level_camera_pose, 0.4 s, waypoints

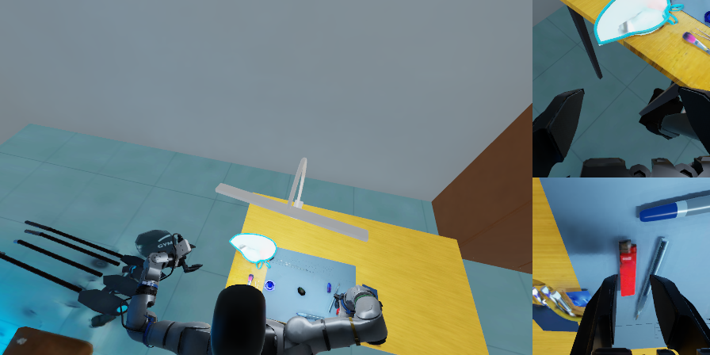R 305 1027 184, 0 100 1, -94 -1 35, 28. L -262 946 350, 67 64 37, 50 -2 -87, 82. Camera 1079, 1 78 62, 100 -2 0
R576757296500600501406499535028 L434737338567564537550498413082

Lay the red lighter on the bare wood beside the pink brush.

R577757294500600499407501536028 L434737338567564537549498413082
